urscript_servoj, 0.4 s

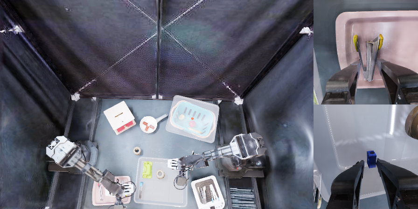R joints 9 5 37 -5 36 -74, -40 -122 24, 1 20 -98, 5 98 20, 19. L joints -34 10 32 0 48 48, -177 190 19, 1 1 -100, -12 99 0, 27. Camera -222 1 1250, 44 0 -90, 2 -100 1
servoj([0.1557, 0.0788, 0.6529, -0.0844, 0.6203, -1.2968]) # right
rq_move(178) # right
servoj([-0.5865, 0.1704, 0.5583, 0.0027, 0.8393, 0.8463]) # left
rq_move(145) # left

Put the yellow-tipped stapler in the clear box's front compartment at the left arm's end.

servoj([0.1539, 0.0799, 0.6464, -0.0818, 0.6246, -1.2932]) # right
rq_move(182) # right
servoj([-0.5864, 0.1427, 0.5436, 0.0025, 0.8805, 0.8467]) # left
rq_move(255) # left
